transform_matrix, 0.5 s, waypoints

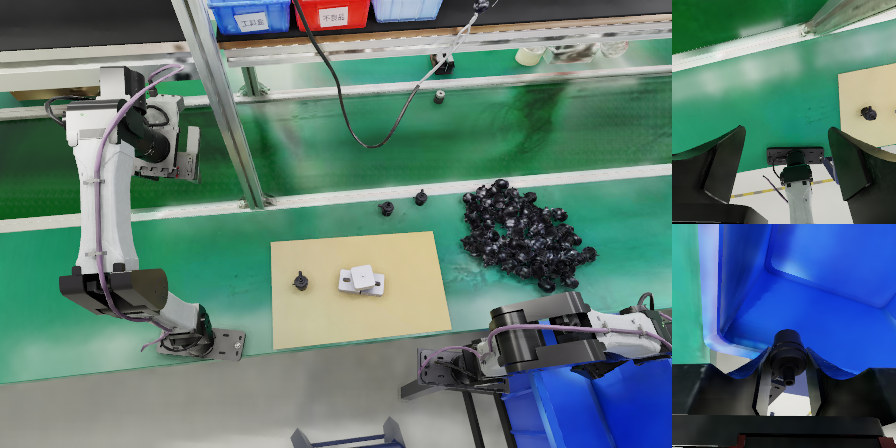R 37 -531 70, 9 -18 -98, -87 -50 1, 33. L 274 351 300, 44 -3 -90, -1 -100 3, 87. Camera -149 -7 947, 47 3 -88, 10 -100 2
right matrix: 0.492 -0.866 0.089 0.037 -0.848 -0.500 -0.176 -0.531 0.197 0.011 -0.980 0.070; gripper: 0.033
left matrix: 0.899 -0.006 0.438 0.274 0.008 -1.000 -0.029 0.351 0.438 0.030 -0.898 0.300; gripper: 0.087

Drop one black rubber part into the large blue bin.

right matrix: 0.481 -0.868 0.123 0.039 -0.844 -0.496 -0.202 -0.543 0.236 -0.007 -0.972 0.066; gripper: 0.072
left matrix: 0.899 -0.006 0.438 0.274 0.008 -1.000 -0.029 0.351 0.438 0.030 -0.899 0.300
